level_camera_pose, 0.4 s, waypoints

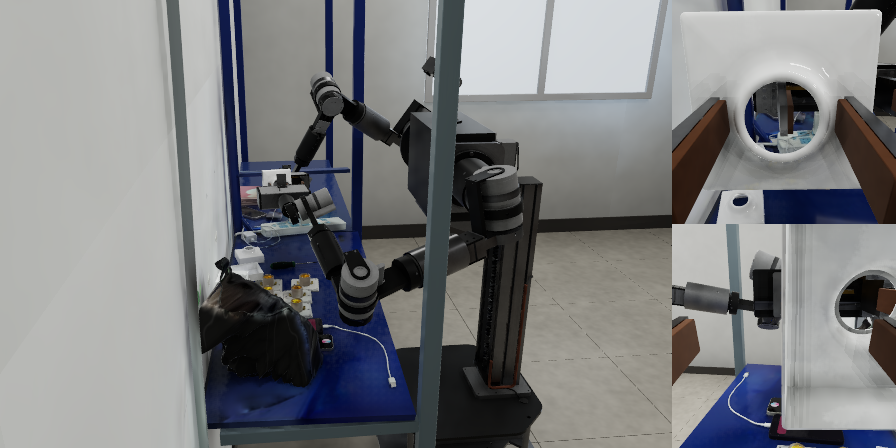R -137 540 1824, 20 -17 -96, -98 0 -21, 73. L -171 529 1779, -20 4 98, 98 0 20, 45. Camera 847, 0 34 94, 100 0 0
R466635706520483404402500479073 L457632695480504598598500520045

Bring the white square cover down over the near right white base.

R466635706520483404402500479074 L464632676482522596598501519000
